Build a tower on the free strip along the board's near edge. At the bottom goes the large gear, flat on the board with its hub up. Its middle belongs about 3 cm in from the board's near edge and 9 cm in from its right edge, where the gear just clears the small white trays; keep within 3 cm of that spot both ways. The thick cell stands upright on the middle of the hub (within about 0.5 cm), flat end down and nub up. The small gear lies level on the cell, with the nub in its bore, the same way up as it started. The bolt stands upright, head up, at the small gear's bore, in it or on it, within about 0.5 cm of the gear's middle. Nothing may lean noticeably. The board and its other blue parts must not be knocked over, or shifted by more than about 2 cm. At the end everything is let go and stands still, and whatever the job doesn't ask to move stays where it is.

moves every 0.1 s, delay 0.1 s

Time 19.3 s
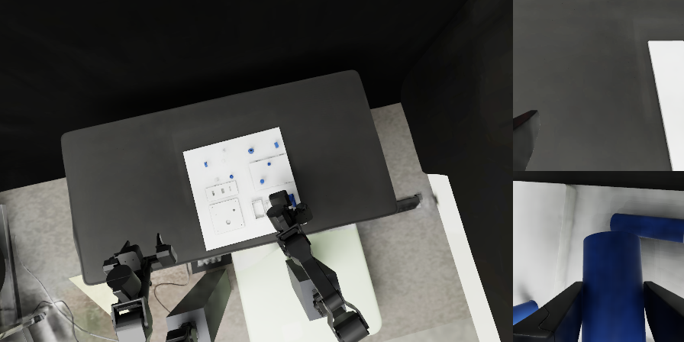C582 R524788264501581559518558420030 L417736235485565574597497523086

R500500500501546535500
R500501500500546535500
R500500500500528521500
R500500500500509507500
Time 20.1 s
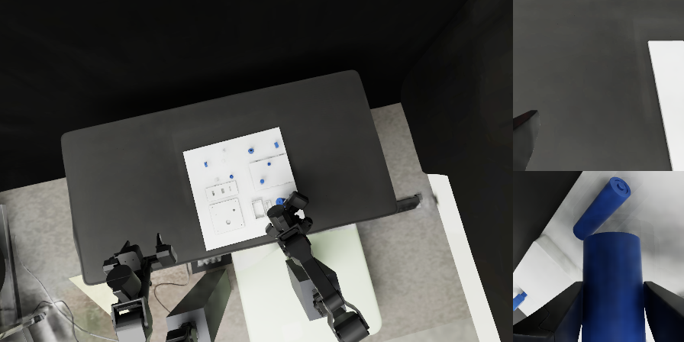C582 R525788264502581559449551431030 L417736235485565574597497523086

R499499498501501504500
R499496492503504512500
R500495484504507523500
R499493477505508532500
R498493472505507536500
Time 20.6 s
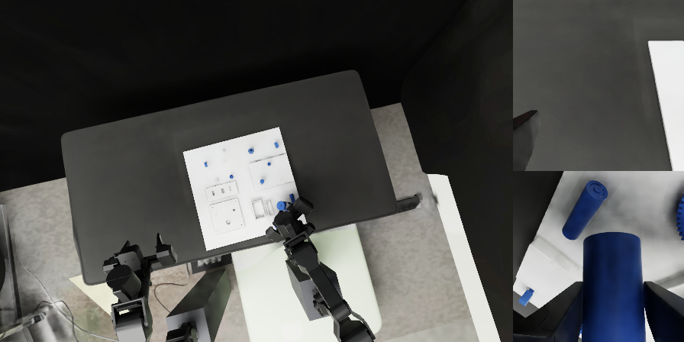C582 R525786258485576563430538439030 L417736235485565574597497523086

R496492471505505536500
R496494472504503533500
R496496476503501526500
R497498484502500516500
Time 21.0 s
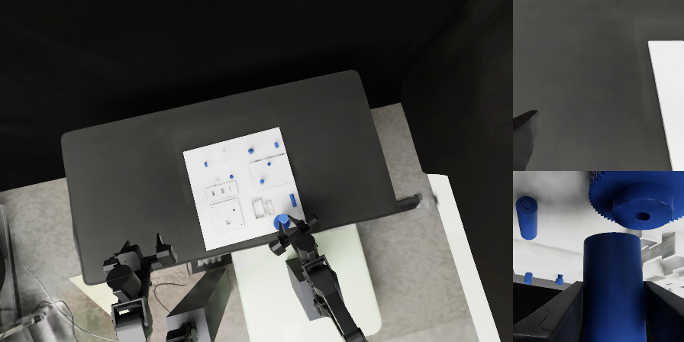C582 R523784247458559569417505445030 L417736235485565574597497523086

R499499494501500506500
hold
hold
hold
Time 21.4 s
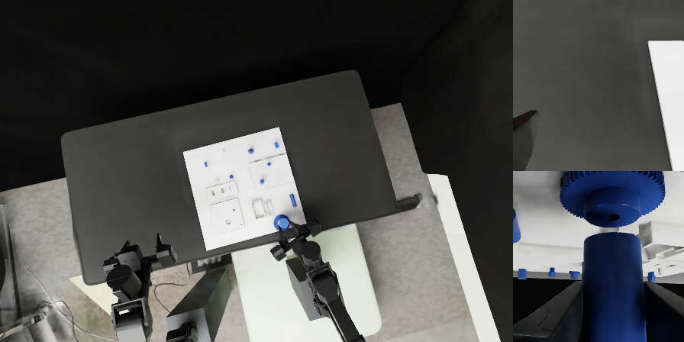C582 R523784246455556570416501445030 L417736235485565574597497523086

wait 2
R500502500
R500504500
R500506499
R501505499
R501504500
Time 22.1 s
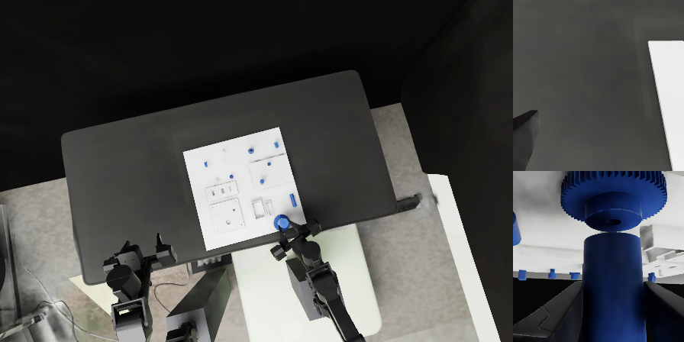C582 R523785246455556570417501445030 L417736235485565574597497523086

R500504500
R500505500
R501506500
R501506499
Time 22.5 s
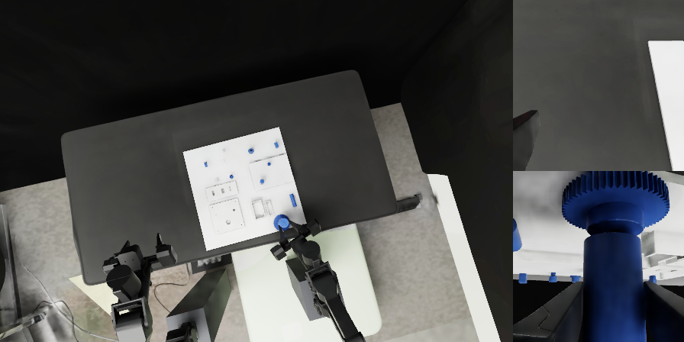C582 R523787246455556570416502445030 L417736235485565574597497523086

R500504499
R500503500
hold
hold
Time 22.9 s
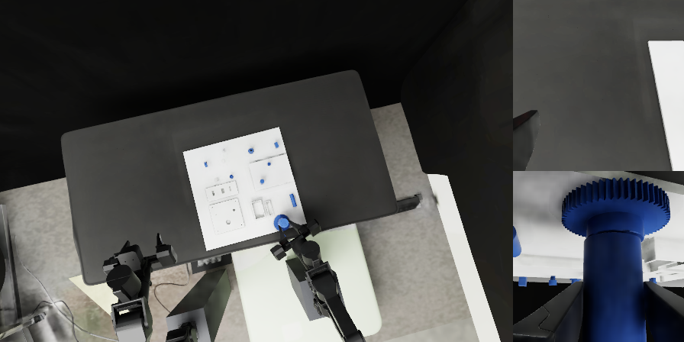C582 R523788246455556570416502445030 L417736235485565574597497523086

hold
hold
hold
R500501499499500500518
R500501499499500500518
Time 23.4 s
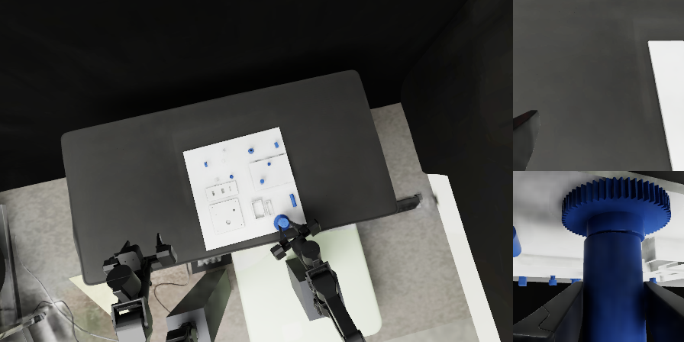C582 R523788246455556570416501445036 L417736235485565574597497523086

R500500500500500500511
hold
hold
hold
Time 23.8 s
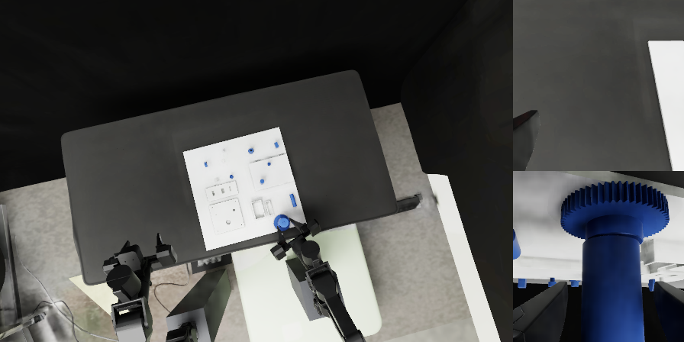C582 R523788246455556569416501445047 L417736235485565574597497523086

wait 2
R502497497
R504494494
R505493493
R505492493
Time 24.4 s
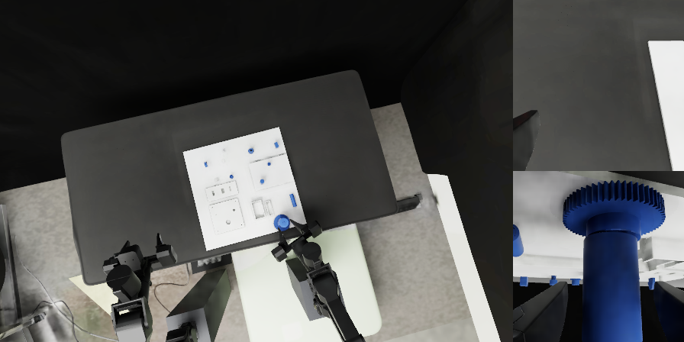C582 R525786244455556569416501445047 L417736235485565574597497523086

R505492493
R504492493
R504492493
R505492493
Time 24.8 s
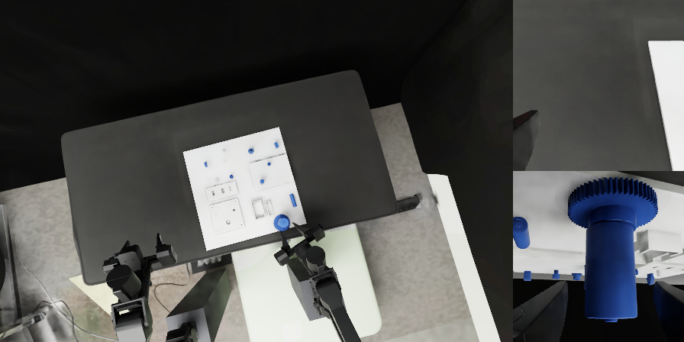C582 R526783241455556570416501445047 L417736235485565574597497523086

R505493492
R505492493
R502495496511487484495
R500497499521475467495
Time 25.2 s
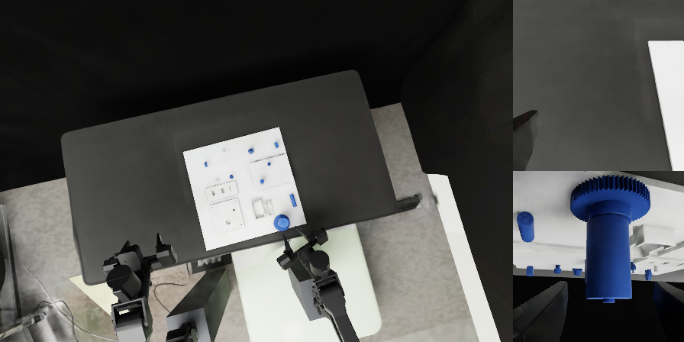C582 R528781239455556570419508442045 L417736235485565574597497523086

R500499500527468458490
R500499500527468459493
R501500500527468459495
R500500500527468459500
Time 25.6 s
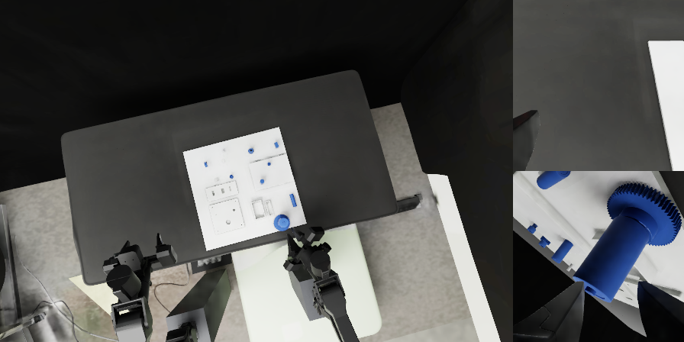C582 R528780239455555570474567430033 L417736235485565574597497523086

R500500500516481475500
R500500500505494492500
hold
hold
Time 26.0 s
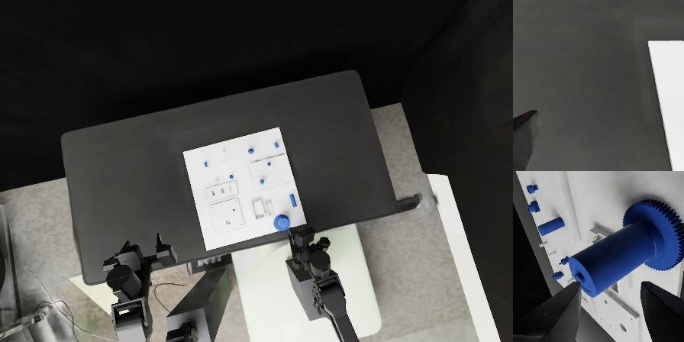C582 R528780239454555570501579438033 L417736235485565574597497523086

hold
hold
R500498501501499499500
R499496503501498497500
R498491507502497495500
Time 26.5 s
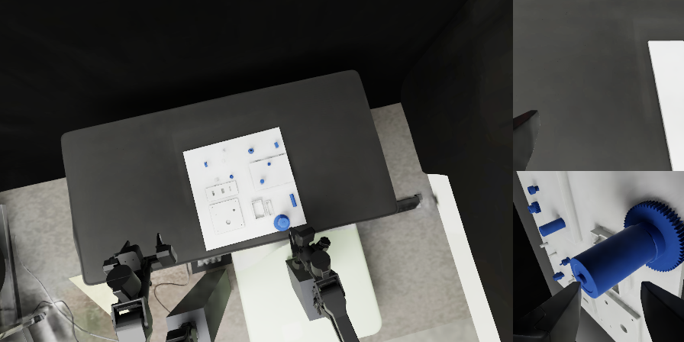C582 R528779239454555570503579439033 L417736235485565574597497523086

R496487511503496492500
R495483516503494490500
R494481520504492488500
R492480524504490486500
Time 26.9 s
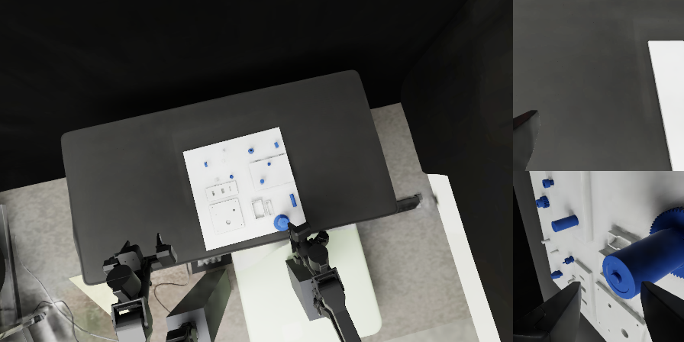C582 R526773245456558568518580443033 L417736235485565574597497523086

R490480528505489484500
R489480533505488482500
R487483537505486481500
R485485540506485480500
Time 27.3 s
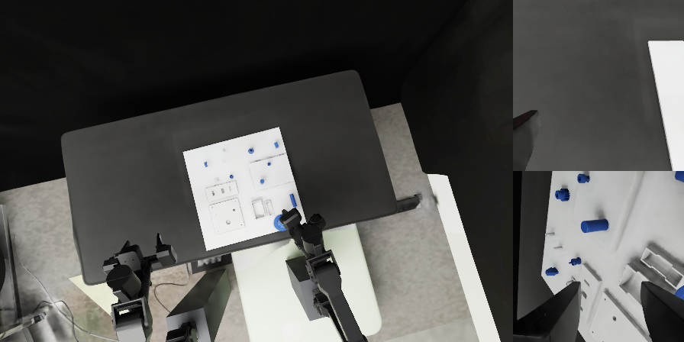C582 R521765258459564565546576454033 L417736235485565574597497523086

R483489542506484480500
R482492545505483479500
R481497547505482479500
R480503547505482479500
